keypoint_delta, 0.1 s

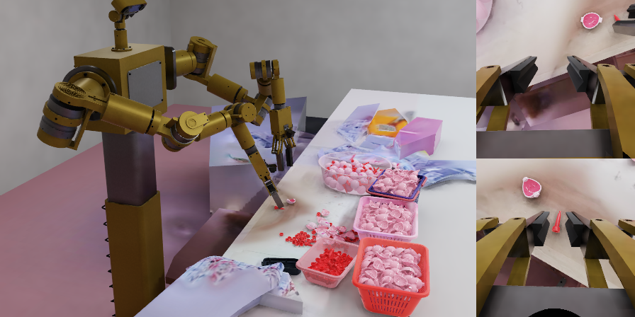R 145 833 1828, 44 89 6, 15 -1 -99, 24. L 181 758 1998, 12 99 -9, -64 1 -77, 45. Camera 862, 0 34 94, 100 0 0

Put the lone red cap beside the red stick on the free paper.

R501487500500500495499500506 L500500500497500496503500503
